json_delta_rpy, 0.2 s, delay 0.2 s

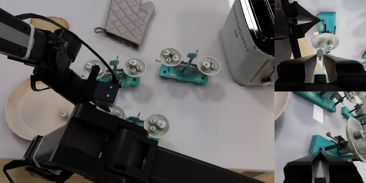R 240 76 32, 66 -52 -54, -4 -75 66, 0. L 249 70 147, -18 -53 -83, 95 -30 -1, 14. Camera 3 4 711, 47 -3 -88, -4 -100 1

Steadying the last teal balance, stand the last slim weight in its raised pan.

{"right": {"position": {"x": 0.0, "y": 0.0, "z": -0.5}, "rotation": {"roll": 0.0, "pitch": -0.3, "yaw": -0.3}}, "left": {"position": {"x": -0.1, "y": 0.2, "z": -8.6}, "grip": 0.09}}
